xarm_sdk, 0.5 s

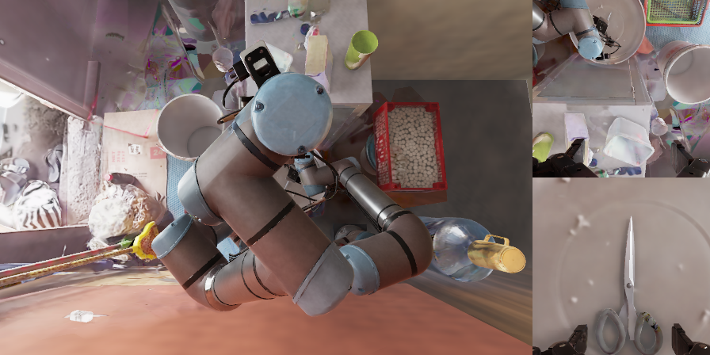R 343 44 214, 0 0 -100, 43 91 0, 85. L 364 155 904, 46 0 -89, 1 100 1, 88. Camera 133 177 1396, 14 0 -99, 0 -100 0
right.set_servo_cartesian([343.1, 43.7, 213.7, -180.0, -0.2, 154.8])
right.set_gripper_position(822)
left.set_servo_cartesian([363.8, 154.8, 903.8, 179.4, 27.6, 179.3])
left.set_gripper_position(849)

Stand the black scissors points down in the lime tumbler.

right.set_servo_cartesian([342.8, 44.0, 211.0, -180.0, -0.4, 154.7])
right.set_gripper_position(585)
left.set_gripper_position(850)
